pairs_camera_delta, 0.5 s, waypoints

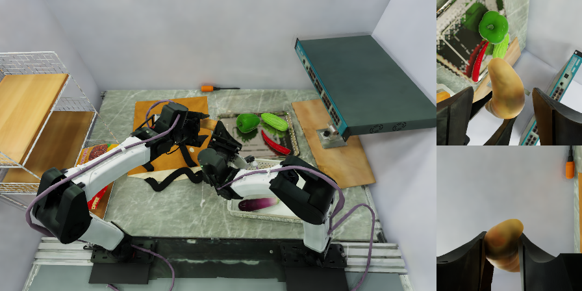R 6 -60 852, 31 -78 54, -24 49 84, 32. L -48 -66 852, 33 -29 90, 7 -94 -33, 64. Camera 888, -2 -55 -84

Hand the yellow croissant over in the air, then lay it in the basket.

R: position x=+7 y=+9 z=+2 rotation rx=-5.3 ry=+7.0 rz=-6.7 grip=-23 | L: position x=-65 y=+29 z=-57 rotation rx=-2.2 ry=+1.0 rz=+3.5 grip=+1
